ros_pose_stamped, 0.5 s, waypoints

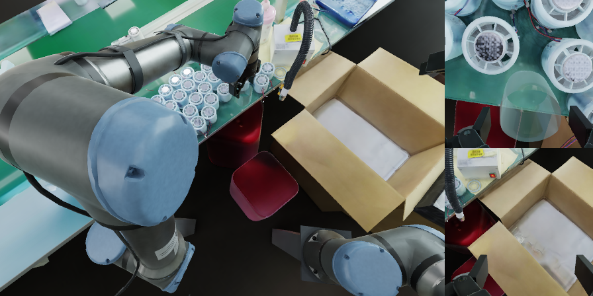R 372 -362 419, 49 0 -87, 3 -100 2, 87. L 549 4 72, 0 0 -100, 82 -58 0, 79. Camera 76 1 743, 32 8 -94, 11 -99 -5
right_pose: {position: {x: 0.3720, y: -0.3623, z: 0.4185}, orientation: {x: 0.967, y: 0.015, z: 0.253, w: 0.005}}
right_gripper: {position: 0.0871}
left_pose: {position: {x: 0.5495, y: 0.0044, z: 0.0723}, orientation: {x: 0.888, y: 0.460, z: 0.000, w: 0.002}}
left_gripper: {position: 0.0794}

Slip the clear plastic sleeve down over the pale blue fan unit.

left_pose: {position: {x: 0.5494, y: 0.0058, z: 0.0516}, orientation: {x: 0.887, y: 0.461, z: -0.001, w: 0.002}}
left_gripper: {position: 0.0399}
